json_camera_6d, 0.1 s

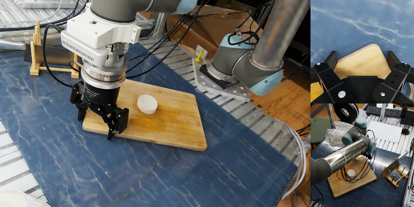R -150 62 561, -27 73 63, -85 -49 20, 88. Camera 449, 28 -73 -63
{"arm": {"position": [-0.150, 0.062, 0.561], "rotation": [-0.456, 0.476, -0.752, -0.847, -0.491, 0.203], "gripper": 0.088}}

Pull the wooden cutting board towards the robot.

{"arm": {"position": [-0.122, 0.047, 0.589], "rotation": [-0.468, 0.469, -0.749, -0.841, -0.498, 0.214], "gripper": 0.087}}
